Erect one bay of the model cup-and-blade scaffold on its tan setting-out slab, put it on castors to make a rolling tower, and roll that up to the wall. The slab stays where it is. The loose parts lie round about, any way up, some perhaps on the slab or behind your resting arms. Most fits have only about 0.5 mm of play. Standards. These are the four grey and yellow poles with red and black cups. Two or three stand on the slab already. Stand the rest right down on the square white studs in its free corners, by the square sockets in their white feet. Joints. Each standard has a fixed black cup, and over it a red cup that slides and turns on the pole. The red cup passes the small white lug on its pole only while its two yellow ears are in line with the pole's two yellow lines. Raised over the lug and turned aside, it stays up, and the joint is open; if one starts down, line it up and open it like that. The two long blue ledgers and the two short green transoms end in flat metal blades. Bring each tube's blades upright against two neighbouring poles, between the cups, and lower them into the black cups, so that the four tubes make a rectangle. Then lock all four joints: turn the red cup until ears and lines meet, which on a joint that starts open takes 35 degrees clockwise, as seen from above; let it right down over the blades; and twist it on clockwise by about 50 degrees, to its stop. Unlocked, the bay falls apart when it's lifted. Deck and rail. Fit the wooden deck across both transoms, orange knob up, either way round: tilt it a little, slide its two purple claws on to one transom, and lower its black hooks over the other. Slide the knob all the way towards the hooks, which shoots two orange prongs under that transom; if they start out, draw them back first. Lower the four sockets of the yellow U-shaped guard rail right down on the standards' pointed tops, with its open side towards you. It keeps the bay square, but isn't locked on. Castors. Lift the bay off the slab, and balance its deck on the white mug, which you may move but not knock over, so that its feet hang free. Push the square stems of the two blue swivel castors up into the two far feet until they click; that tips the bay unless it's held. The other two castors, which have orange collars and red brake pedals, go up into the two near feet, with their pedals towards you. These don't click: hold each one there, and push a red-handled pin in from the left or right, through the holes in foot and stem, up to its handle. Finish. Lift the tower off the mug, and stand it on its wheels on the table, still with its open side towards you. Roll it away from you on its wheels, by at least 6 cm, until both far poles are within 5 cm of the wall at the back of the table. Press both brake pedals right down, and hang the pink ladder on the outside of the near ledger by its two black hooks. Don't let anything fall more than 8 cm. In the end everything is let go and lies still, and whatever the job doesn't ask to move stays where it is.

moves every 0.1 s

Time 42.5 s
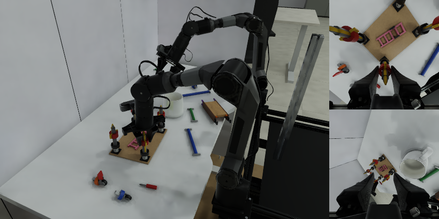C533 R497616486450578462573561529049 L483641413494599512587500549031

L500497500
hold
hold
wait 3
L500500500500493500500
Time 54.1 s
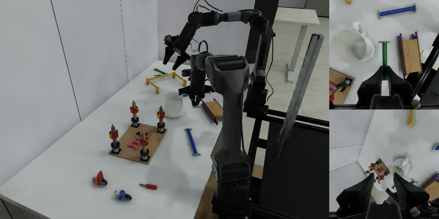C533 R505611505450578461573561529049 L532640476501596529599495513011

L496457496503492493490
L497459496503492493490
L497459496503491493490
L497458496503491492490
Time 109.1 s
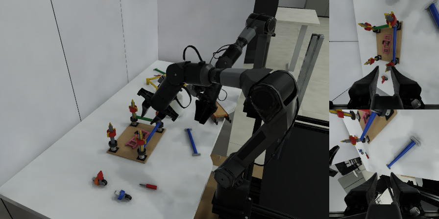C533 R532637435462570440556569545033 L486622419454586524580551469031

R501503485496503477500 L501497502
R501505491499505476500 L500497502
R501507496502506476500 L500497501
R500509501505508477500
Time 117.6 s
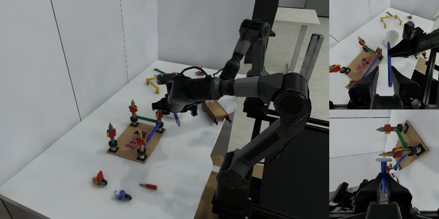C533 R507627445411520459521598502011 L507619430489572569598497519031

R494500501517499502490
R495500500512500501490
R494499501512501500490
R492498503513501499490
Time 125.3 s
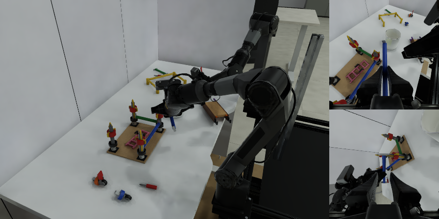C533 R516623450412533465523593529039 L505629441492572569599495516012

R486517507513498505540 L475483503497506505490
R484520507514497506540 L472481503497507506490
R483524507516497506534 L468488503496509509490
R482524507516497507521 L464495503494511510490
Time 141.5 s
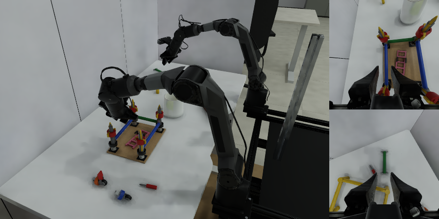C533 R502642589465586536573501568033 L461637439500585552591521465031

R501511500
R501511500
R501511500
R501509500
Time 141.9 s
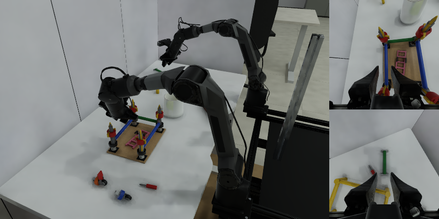C533 R501645590465586536573501568033 L461637439500585552591521465031

R501506500
R502503499
R502502499
R502502499
R502501499
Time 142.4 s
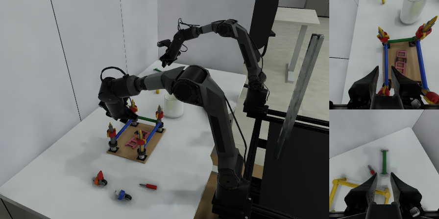C533 R501646590465587536573501568033 L461637439500585552591521465031

R502501499
hold
hold
hold
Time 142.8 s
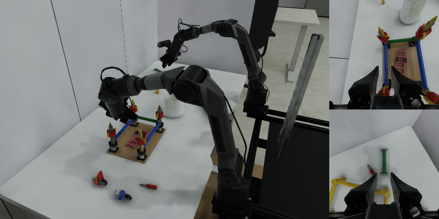C533 R502647590466587536573501568033 L461637439500585552591521465031

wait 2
R495511506
R490523512
R488528514
R488528514501501501500
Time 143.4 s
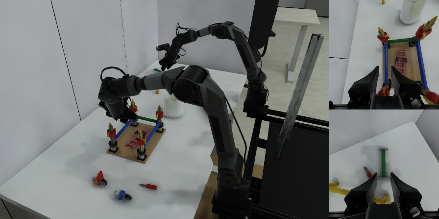C533 R500653592467587536574501568033 L461637439500585552591521465031

R488521512
R488515510
R491508507
R494503504
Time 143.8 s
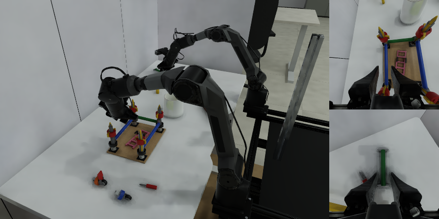C533 R498659595467587536574500567033 L461637439500585552591521465031

R496499503
R497498502
R497498502500499501491
R498499502500499500491
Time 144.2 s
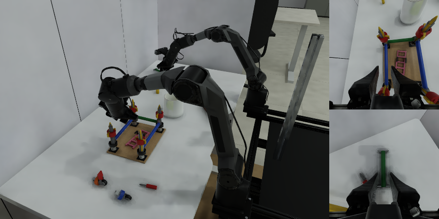C533 R497659596466586537574501567027 L461637439500585552591521465031

R499500501500500500482
R499501499500500500484
R500502498499500500488
R500501498499500500491
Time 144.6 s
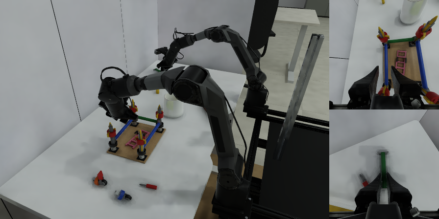C533 R497659596466586537574501567011 L461637439500585552591521465031

R500501498500500500491
R500501499500500500495
R500501499500500500495
R501490497500499500495
R501479495
R503470494
R504462495
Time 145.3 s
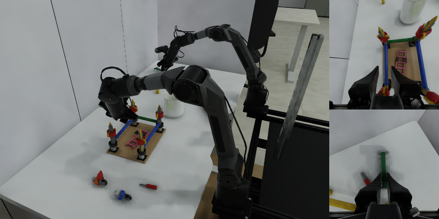C533 R498655595466587536574501567011 L461637439500585552591521465031

R502469497
R500479499
R499489499
R499492499
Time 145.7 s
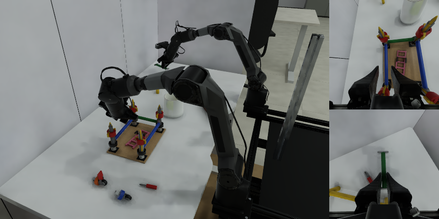C533 R498651595466587537574501567011 L461637439500585552591521465031

R499492499
R499492499
R499493499
R499494499
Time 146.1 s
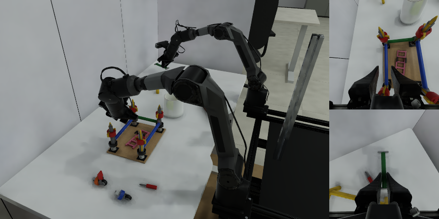C533 R498650595466587537574501567011 L461637439500585552591521465031

R499496499
hold
hold
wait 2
R489496490500501505490 L502495506501496497500
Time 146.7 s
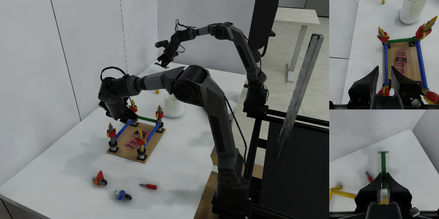C533 R498648595465586537574501567011 L461636439500585553591521466031

R478492481500501511490 L503490512503492493500
R469489474500502516490 L503487515504489491500
R467488470500502518490 L505486518505488490500
R469488469499501518490 L506486520505488489500
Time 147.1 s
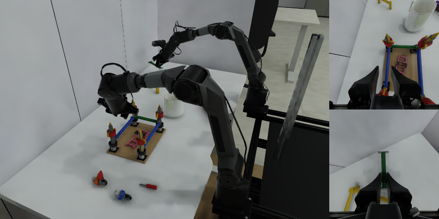C533 R488645586453580537574513566011 L460633443500584555596515478031

R471488469498501517490 L506486520505488489500
R481492480499501512490 L505490515504492492500
R482492479498500512490 L505490515504492492500
R482491475497499513490 L505489516504492491500
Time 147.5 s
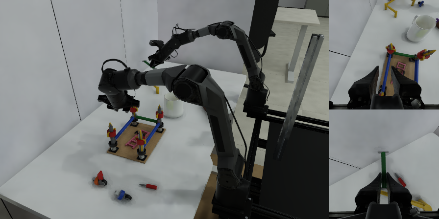C533 R481641577442573536571525565011 L461629447500581558599508489031

R479488469496499515490 L506486519505490489500
R483491475497499512490 L505490515504492492500
R484490474496498512490 L505490515504492492500
R485490471495498513490 L505489516505491491500
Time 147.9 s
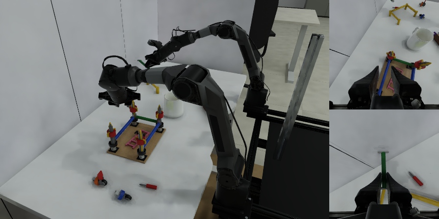C533 R475637568432566532566537565011 L462626451501579561600500499031

R483488465493497514490 L505486519505489490500
R487491473494498511490 L505489515504492492500
R488490471494497511490 L505489515504492492500
R489489468492497512490 L505488516505491492500
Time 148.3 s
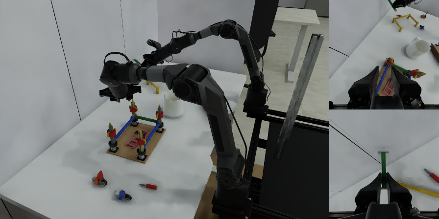C533 R470634558423558526559548565011 L462622455501577564599491510031

R488488463491497514490 L505486519505489490500
R491491471493497510490 L504489515504492493500
R492491470492497510490 L504488515505492493500
R493490467491496510490 L504487516505491492500
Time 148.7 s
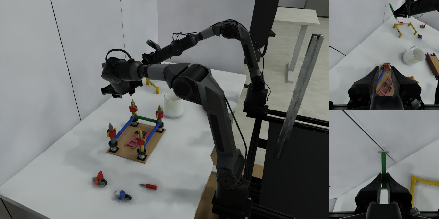C533 R467630548416551519551560562011 L463619459501575566597482519031

R493487461489495512490 L503484519506489491500
R495491471492496509490 L502487515505492493500
R496490470492494509490 L501487515505491493500
R498490466491493509490 L501487517505490493500
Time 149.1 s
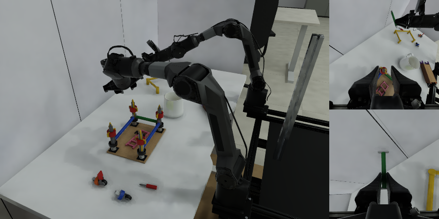C533 R465627539411544512543570558011 L464616462501573569593475526031

R498488460489493510490 L502485519505488491500
R499486454488491510490 L502483521506487490500
R501486454487491510490 L502483521506487490500
R503486456486492510490 L501483520506487491500
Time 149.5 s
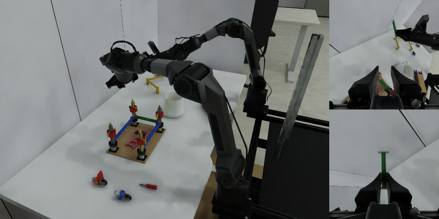C533 R464621523406534499529582550011 L465611468498570572585463538031

R505487456487491509490 L501483520506487491500
R507487456486490508490 L501483520506487490500
R508487458486491507490 L501484519506487491500
R510487458486490507490 L501484519506487491500
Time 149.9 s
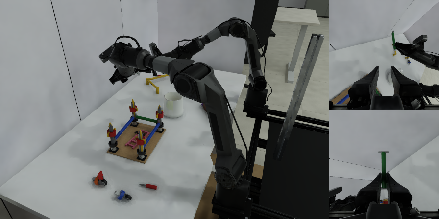C533 R466617511404525487518590540011 L465607473496567574575453546031

R511488458486490506490 L500484519506487491500
R511489462487490506490 L500485518505488492500
R509493473491492504490 L499489513503491495500
R508494478492493503490 L499491511503493496500
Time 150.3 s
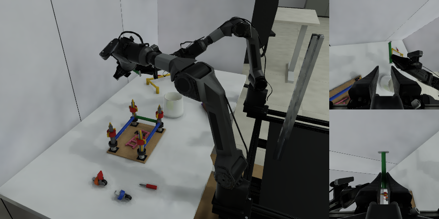C533 R468613499405516475509595528011 L466602478492564577563443553031

R508496480493494502490 L499492510503494497500
R509496480493494502490 L499492510503494497500
R508497482494495502490 L499493509502494498500
R507497485495495502490 L499494508502495499500
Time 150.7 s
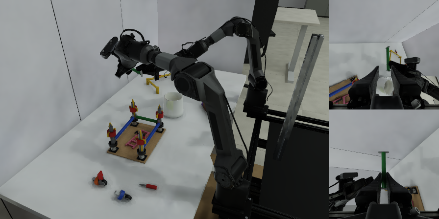C533 R470611493406513470506597523011 L466601480491563577557439556031

R506498488496496502490 L498494507502496499500
R506498489496496501490 L498494506502496499500
R506499489496496501490 L499494506502497499500
R506499489496497501490 L499495506502497500500
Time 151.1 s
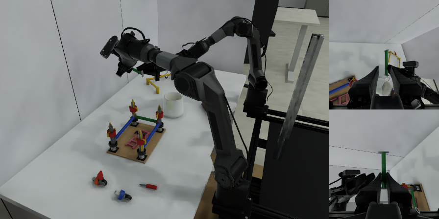C533 R472610490406510467504598519011 L466599481490562578553437557031

R505500490497497501490 L499495506502497500500
R504500493498498501490 L499496505
R503501497 L499497504
R502501498 L499497504
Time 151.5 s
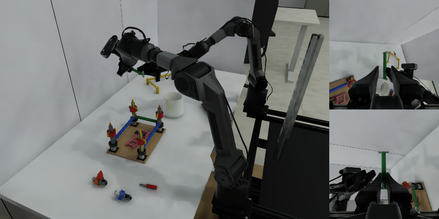C533 R472609488407509465503598518011 L466599482489562578551436558031

R502501499 L499498503
R502501499 L499498503
R501501499 L499498502
hold
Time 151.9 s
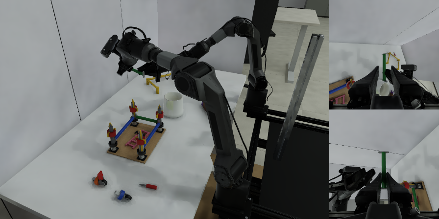C533 R473609488407509464502598518011 L466599483488561578551436558031

hold
hold
hold
L498507510
L496513517
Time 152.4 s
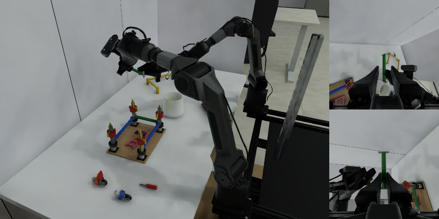C533 R473609488407508464502598517011 L466599484488561578552437557031

L495516521
L496514516
L497510513
L497507511
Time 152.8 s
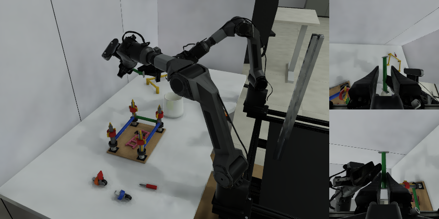C533 R473609488407508464502598517011 L465604490488561578552437558031

L497506511500500500500
L497505508
L498505507
L498504506
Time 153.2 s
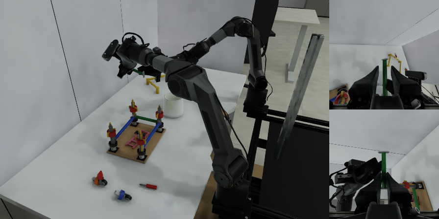C533 R473609488407508464502598517011 L464606492488562578552437558031

L499504507
L498505507
L498504506
L499502504
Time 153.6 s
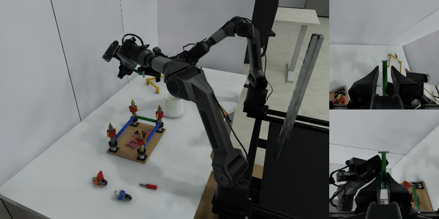C533 R473609488407508464502598517011 L464608494488562578552437558031

hold
hold
hold
L499499500501500500491
L499500500501500500491
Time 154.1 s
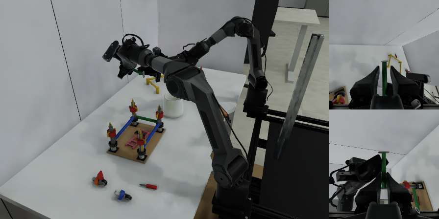C533 R473609488407508464502598517011 L464608495488562578552437558026

L499500500500500500482
L500500500500500499484
L500500500500500499488
L501500500500501499490
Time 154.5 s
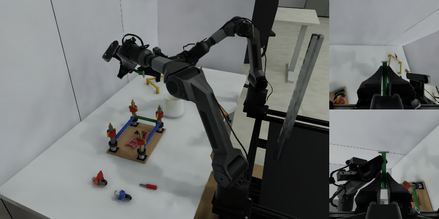C533 R473609488407508464502599517011 L463608495488561578552437558012

L501500500500501499495
L501500499500500499495
L501500499500500500495
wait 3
R500500500500499500522
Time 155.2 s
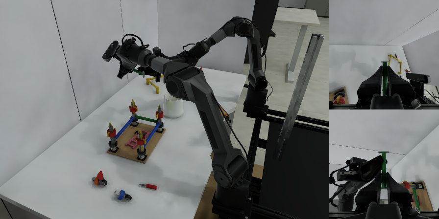C533 R473609488407508464502599517011 L463608495488562578552437558012

R500500500500499500522
R500500500500500500516
L500498500
L499497500
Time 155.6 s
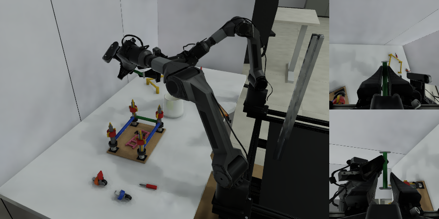C533 R473609488407508464503599517031 L464609495489562578552437558012

L499497500
L499497500
R510500505 L499497500
R518499509 L499498500
R522498510 L499498500
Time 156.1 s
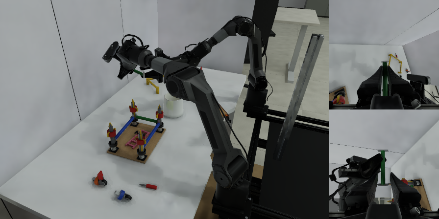C533 R476610488407509464503599517031 L464609495489562578552437558012

R515495510
R513495508
R513496507
R513497506
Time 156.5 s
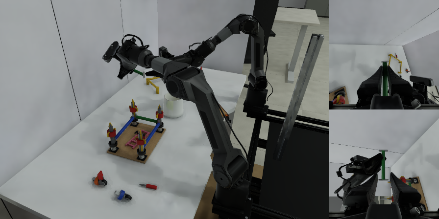C533 R480610491407509464503599517031 L464609495489562578552437558012

R511496506
R510496506
R510496506
R510497506
